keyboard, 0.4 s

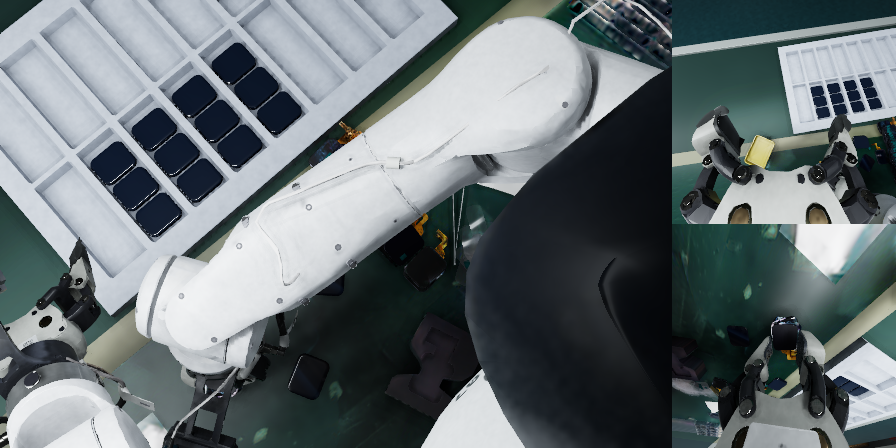R -121 1018 56, -5 98 -17, -96 0 27, 35. L -295 849 125, -45 56 69, 84 1 54, 120. Camera 1068, 0 98 21, 100 0 0

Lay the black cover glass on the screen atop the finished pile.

R> d3 r8 z8
